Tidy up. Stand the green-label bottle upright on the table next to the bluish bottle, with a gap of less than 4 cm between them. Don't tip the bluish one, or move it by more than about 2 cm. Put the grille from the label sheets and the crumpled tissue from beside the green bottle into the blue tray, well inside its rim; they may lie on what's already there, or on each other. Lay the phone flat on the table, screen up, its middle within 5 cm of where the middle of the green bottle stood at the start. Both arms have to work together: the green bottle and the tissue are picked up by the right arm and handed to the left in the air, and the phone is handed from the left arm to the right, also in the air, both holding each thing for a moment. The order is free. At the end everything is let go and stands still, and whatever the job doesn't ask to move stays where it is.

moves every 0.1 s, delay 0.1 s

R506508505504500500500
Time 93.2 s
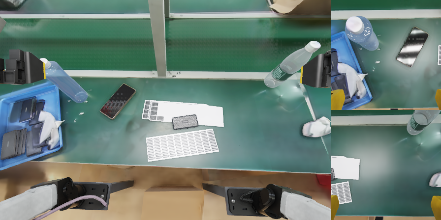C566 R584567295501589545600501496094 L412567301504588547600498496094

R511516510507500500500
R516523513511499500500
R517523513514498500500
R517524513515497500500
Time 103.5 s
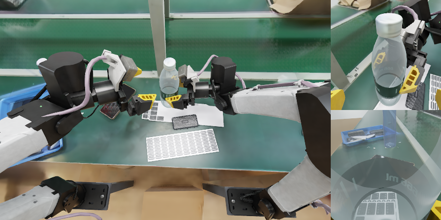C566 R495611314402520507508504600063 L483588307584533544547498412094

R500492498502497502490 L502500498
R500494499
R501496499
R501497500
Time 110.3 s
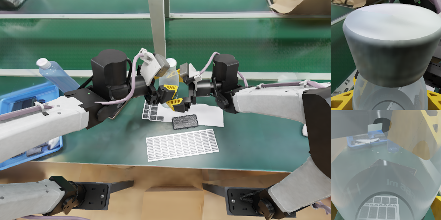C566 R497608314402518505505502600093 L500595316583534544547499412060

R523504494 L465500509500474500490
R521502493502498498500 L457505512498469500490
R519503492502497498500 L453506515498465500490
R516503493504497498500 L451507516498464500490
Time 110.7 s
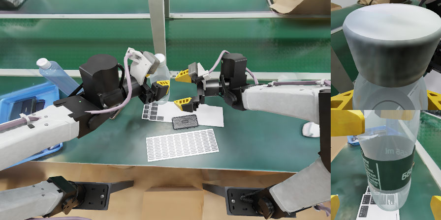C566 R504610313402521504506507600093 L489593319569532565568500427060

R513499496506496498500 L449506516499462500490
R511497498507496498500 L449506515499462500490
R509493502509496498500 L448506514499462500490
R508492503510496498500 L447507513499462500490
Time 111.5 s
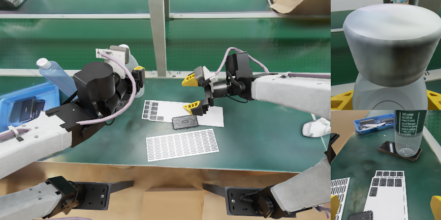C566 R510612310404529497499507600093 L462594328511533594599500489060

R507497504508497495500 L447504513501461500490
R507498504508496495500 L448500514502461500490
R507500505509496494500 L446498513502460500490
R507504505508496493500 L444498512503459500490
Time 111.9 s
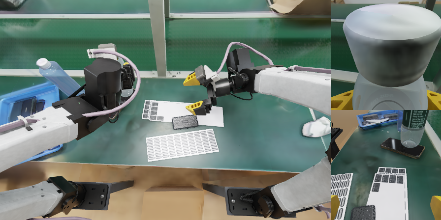C566 R512610310406534494496505600093 L449596332478535591597502522060

R508507504507496492500 L444497511504459500490
R508510504506495491500 L445497510505460500490
R508513503505495490500 L447497509505461500490
R508516503505494488500 L450499506506463501490
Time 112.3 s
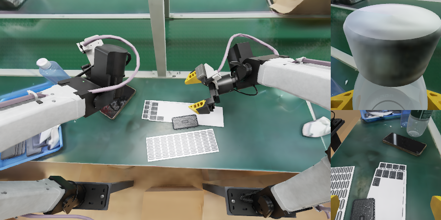C566 R513609309409542492491501600093 L435597337447537576583505555060

R509517502504493486500 L453501505508464501490
R509518502504492485500 L456507502509468502490
R509519502505491483500 L459512501509471502490
R509519501505490483500 L467514497508477503490
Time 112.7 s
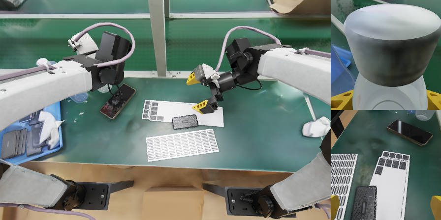C566 R516610309417554487486501599093 L423600339427538557563505578060

R509519500504491483500 L474513497507482503490
R506519499503491485500 L480510496506487504490
R504518497502491486500 L483508496505490505490
R503517497501492488500 L485506495503492506490
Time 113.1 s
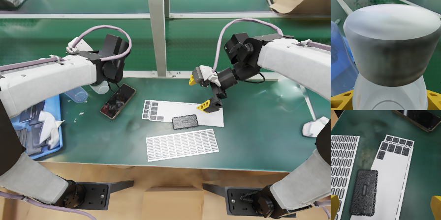C566 R519612309425565485480499598093 L418605339422538549553500585060

R503516497500493489500 L486507494502493507490
R502514498499494492500 L487505494501494507490
R500513498499496495500 L488505493499495507490
R499512498498497497500 L488505493498495508490
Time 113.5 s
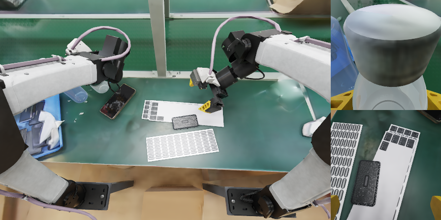C566 R520613309432571483475499597093 L417606339421537549551497586060

R498511497498497498500 L489504493498495508490
R497511497498497498500 L489504493498495508490
R498509497498498499500 L489504493498496507490
R498505498 L491502493498496506490
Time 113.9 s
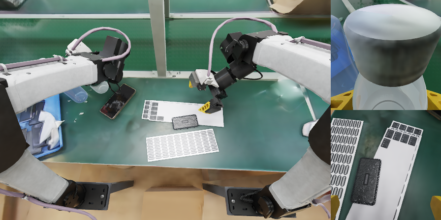C566 R520615309434572482473500596093 L416606339419536547550498587060

L493502494498497505490
L496502495499499504490
L498502498
hold
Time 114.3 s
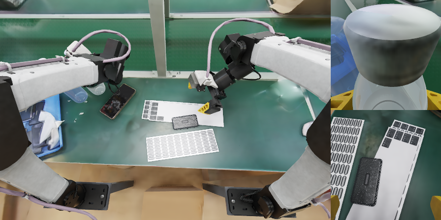C566 R520616309434573481473501596093 L414607338417532545547500588060

hold
hold
L500500500499500500535
L500500499499500500535
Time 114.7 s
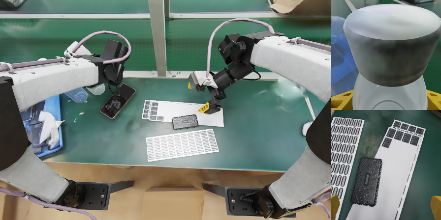C566 R520616309434573481473501596093 L414607337416531545547501588066

L500500500499500499527
L501502500
L502502501
L502501502
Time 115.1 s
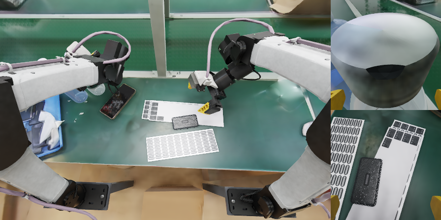C566 R520616309434573481473501596093 L414607337415530544547502588093

L502501502
L510500498500501496500
L517498494499501495500
L527495492502500493500
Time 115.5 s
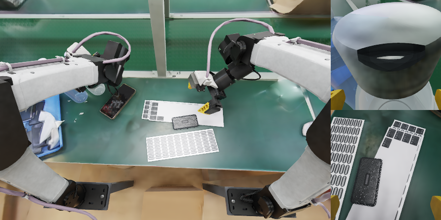C566 R520616309434573481473501596093 L414607335415533542547507588093

L535493493505500491500
L538498491505504489500
L536505489503507488500
L526510486499512490500
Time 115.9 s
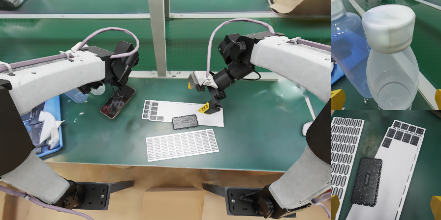C566 R520616309434573481473501596093 L423605332419539544549506587093

L517509482496516493500
L510508483494520496500
L507509483490522500500
L506513483487526502500
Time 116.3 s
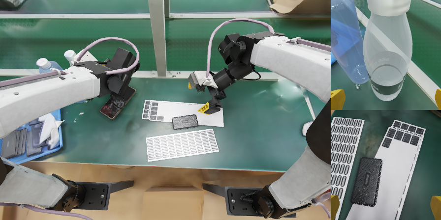C566 R520616309434573481473501596093 L427608328430545556561497579093

L506516483486528503500
L506519482485532503500
L506521481485534503500
L504523481485536504500
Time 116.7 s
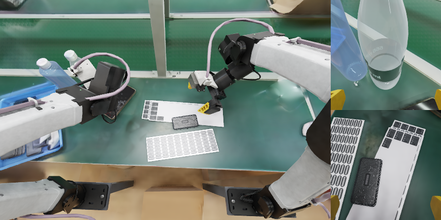C566 R520616309434572481473501596093 L428611323447550569580500561093

L506524481486538503500
L509524482486539502500
L512524482487539502500
L515522484489539500500
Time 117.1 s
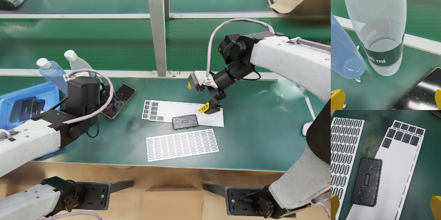C566 R520616309434572481473501596093 L426617317470557576594506533093

L516521484490538499500
L516520484491538498500
L518518484493538498500
L519517483493538497500
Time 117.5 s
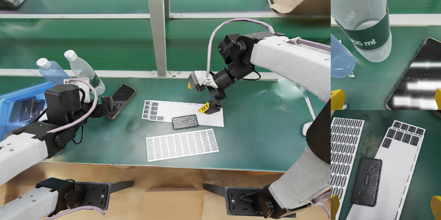C566 R520616309434572481473501596093 L425623313493566575600507503093

L519517481494538497500
L519516481494537496500
L519515480495537496500
L519513484496532496500
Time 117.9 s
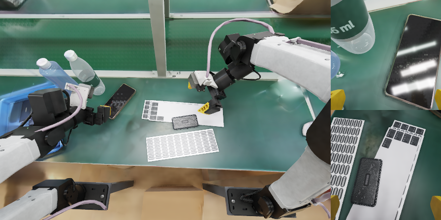C566 R520616309434572481473501596093 L426628308516572568596503474093

L518508488498528496500
L516501494501520497500
L513495500503513497500
L510493504504509497500
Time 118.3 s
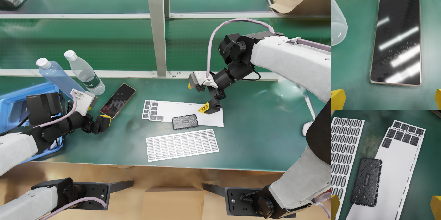C566 R520616309434572481473501596093 L428632303532575558588499453093

L507493504503506497500
L506494504503505498500
L506494505503504498500
L505495504502503498500
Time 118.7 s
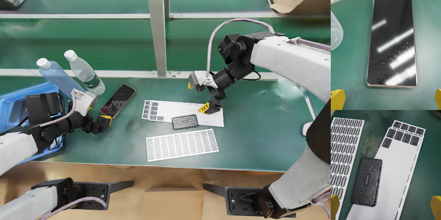C566 R520616309434572481473501596093 L429631303534574558586499450093

L504497503
L502498502
hold
hold
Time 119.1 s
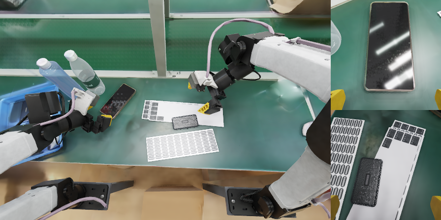C566 R520616309434572481473501596093 L430631304537573558585498448093

hold
hold
L503506505
L506513510
L508520511
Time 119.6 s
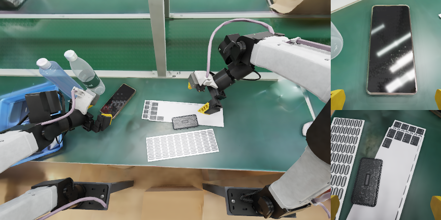C566 R520616309434572481473501596093 L431631307537571560585500447093

L508522509497499500500
L506521507496498500500
L505518506496497500500
L504514506497497500500
